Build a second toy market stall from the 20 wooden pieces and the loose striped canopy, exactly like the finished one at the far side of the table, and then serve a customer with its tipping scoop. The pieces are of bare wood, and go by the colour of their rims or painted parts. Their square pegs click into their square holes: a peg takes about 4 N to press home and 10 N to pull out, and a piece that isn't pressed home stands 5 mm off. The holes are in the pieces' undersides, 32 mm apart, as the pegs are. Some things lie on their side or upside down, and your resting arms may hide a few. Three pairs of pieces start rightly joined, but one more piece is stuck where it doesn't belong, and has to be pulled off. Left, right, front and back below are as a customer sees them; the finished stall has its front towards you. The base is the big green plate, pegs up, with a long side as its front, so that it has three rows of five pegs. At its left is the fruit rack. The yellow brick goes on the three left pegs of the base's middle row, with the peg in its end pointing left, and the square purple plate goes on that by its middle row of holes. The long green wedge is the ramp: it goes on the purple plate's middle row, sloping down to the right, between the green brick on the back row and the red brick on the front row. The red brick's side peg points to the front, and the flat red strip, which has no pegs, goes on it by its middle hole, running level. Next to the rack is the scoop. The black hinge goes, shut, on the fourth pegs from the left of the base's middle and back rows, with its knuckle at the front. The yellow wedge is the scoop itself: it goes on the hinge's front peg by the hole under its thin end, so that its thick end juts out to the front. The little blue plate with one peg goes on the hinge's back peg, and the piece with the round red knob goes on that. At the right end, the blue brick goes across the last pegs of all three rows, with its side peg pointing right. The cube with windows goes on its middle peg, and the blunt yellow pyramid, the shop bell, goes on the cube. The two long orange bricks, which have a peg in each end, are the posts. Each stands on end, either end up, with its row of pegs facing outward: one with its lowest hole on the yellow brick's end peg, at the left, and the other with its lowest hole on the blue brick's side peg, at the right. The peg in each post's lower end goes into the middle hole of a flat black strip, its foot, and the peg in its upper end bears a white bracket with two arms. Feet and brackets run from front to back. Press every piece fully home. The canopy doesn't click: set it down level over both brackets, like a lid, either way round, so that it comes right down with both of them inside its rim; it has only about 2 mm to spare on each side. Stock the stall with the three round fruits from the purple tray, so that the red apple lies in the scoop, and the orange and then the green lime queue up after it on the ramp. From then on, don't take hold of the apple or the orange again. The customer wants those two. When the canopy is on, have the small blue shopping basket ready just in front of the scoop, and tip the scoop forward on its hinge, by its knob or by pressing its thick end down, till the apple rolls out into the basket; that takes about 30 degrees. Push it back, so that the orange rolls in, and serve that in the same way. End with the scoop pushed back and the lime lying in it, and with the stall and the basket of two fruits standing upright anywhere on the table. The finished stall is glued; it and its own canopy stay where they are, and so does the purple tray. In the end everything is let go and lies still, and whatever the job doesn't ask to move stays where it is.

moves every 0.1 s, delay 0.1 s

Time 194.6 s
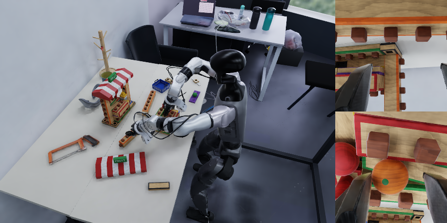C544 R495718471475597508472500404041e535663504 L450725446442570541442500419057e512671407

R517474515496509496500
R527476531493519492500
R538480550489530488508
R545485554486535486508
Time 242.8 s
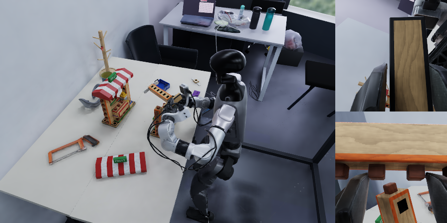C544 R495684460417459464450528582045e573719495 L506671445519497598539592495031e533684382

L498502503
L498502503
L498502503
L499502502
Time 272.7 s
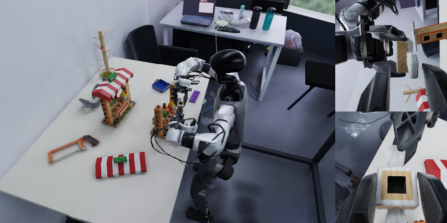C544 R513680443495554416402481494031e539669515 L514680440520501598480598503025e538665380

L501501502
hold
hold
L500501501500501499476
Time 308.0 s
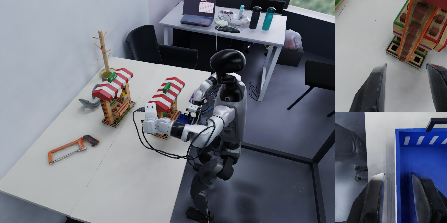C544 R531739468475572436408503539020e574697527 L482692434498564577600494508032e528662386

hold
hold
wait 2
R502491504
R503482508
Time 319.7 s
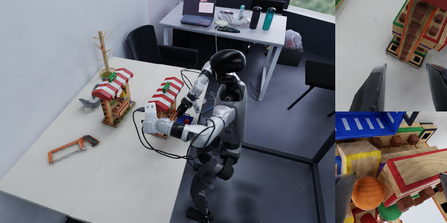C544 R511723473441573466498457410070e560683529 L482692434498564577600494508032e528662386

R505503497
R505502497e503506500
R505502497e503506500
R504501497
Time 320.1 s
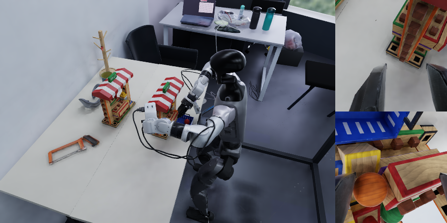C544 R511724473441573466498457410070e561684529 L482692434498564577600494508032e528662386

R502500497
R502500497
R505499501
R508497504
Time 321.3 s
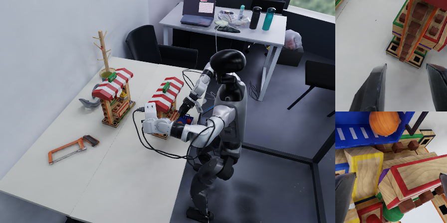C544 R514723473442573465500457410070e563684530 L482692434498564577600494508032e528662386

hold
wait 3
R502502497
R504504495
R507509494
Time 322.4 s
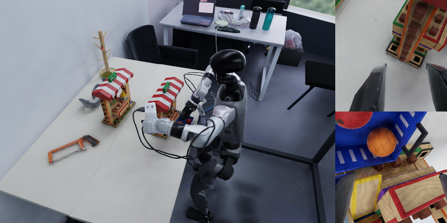C544 R517727471443574464499456410070e564688529 L482692434498564577600494508032e528662386

R493504502
R492501504
R493500502
R494493502
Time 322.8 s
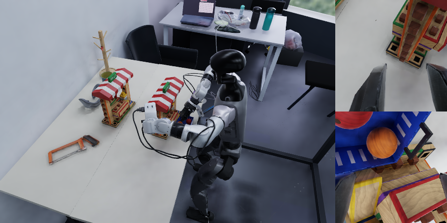C544 R515729471442574464500456410070e563688528 L482692434498564577600494508032e528662386

R494487503
R492482503
R491480503
R491482504
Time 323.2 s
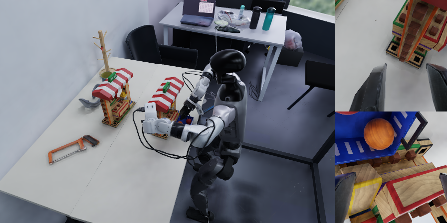C544 R514725471444574464500456410070e562686529 L482692434498564577600494508032e528662386

R491483504
R493489503e499498500
R493493502e499501500
R494497502
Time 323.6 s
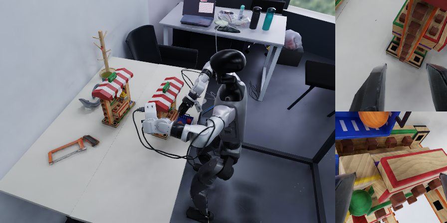C544 R513721472443574464500456410070e561683529 L482692434498564577600494508032e528662386

R495497502
R496498502
R496499502
R496499502
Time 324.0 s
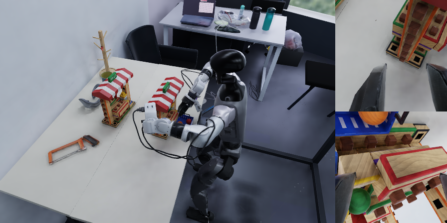C544 R512720472443574464500456410070e562684529 L482692434498564577600494508032e528662386

R496499502
R497499502
R497499501
R505493502
R514488503
R517483515496502503500
R519484522493502503500
R516490539495502503500
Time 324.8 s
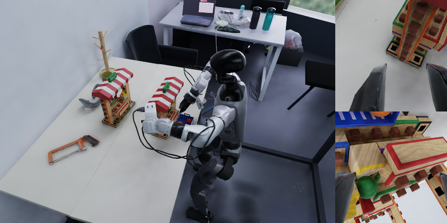C544 R514716477439572466497456410070e567679531 L482692434498564577600494508032e528662386

R516494544497499502500
R521500544501495498500
R525503538503492494500
R519504520502493495500
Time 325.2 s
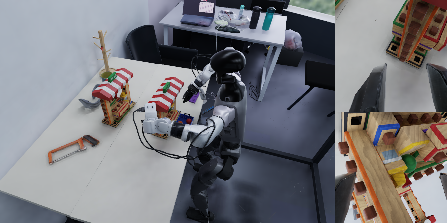C544 R520714494438571466497455411070e584664532 L482692434498564577600494508032e528662386

R512505508501497496500
R506505499499499497500
R506505500500500497500
R505505500500500497500
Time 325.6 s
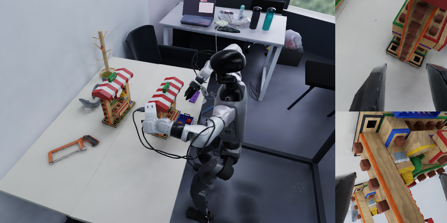C544 R522714497440572465501457410070e587659530 L482692434498564577600494508032e528662386

R505505500
R504504500
R503503500
R502501500
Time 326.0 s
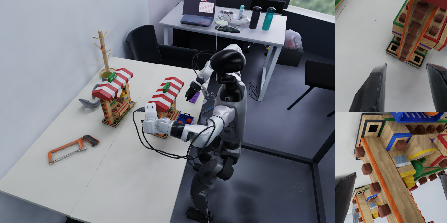C544 R523715498442573465500457410070e587659530 L482692434498564577600494508032e528662386

hold
hold
hold
hold
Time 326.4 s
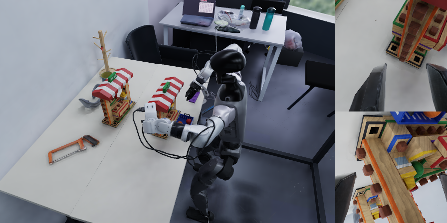C544 R524715498442574465500457410070e587658530 L482692434498564577600494508032e528662386

hold
hold
hold
hold
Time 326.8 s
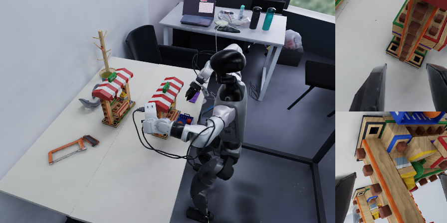C544 R524715498442574465500457410070e587658530 L482692434498564577600494508032e528662386

hold
hold
hold
hold
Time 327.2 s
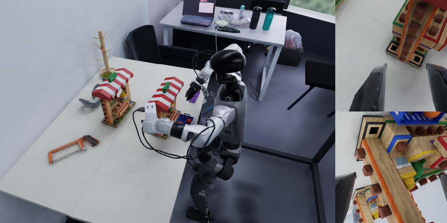C544 R524715498442574465500457410070e587658530 L482692434498564577600494508032e528662386

hold
hold
hold
hold
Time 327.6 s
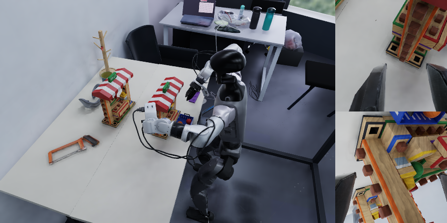C544 R524715498442574465500457410070e587658530 L482692434498564577600494508032e528662386

done
